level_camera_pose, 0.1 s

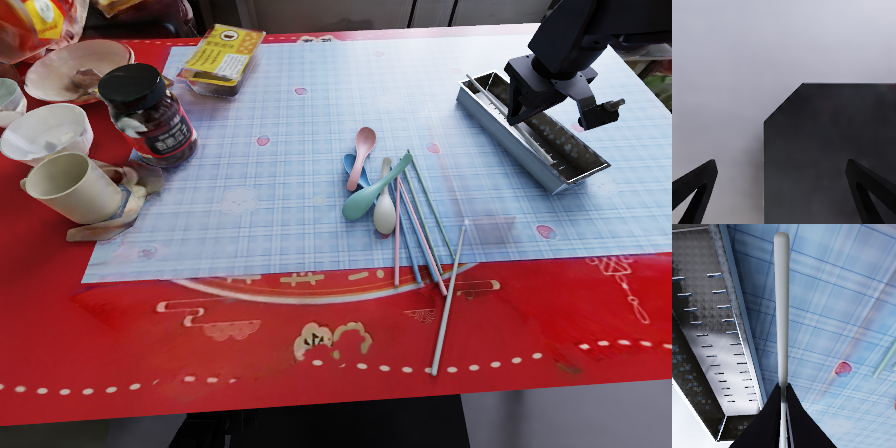R 284 330 387, -3 100 8, -94 0 -34, 3. L -247 805 -4, 0 94 35, 100 0 1, 99. Base. Camera 422, -1 86 50, 100 1 0
R571583347497600508406500466003 L438701249500594535600500501099 B500500500

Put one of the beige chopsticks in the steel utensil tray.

R576583350495600508409499459000 L438701249500593536600500501099
